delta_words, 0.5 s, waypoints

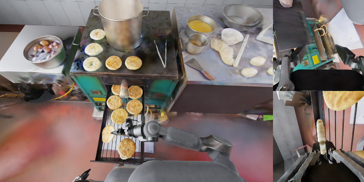R -154 870 157, -81 59 4, 58 81 -2, 16. L -300 961 -64, 55 52 66, -33 86 -40, 76. Camera 948, 0 88 48, 100 0 0

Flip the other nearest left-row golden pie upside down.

R right 13 down 13 near 2 tipright 1 open 34 L tipaway 0
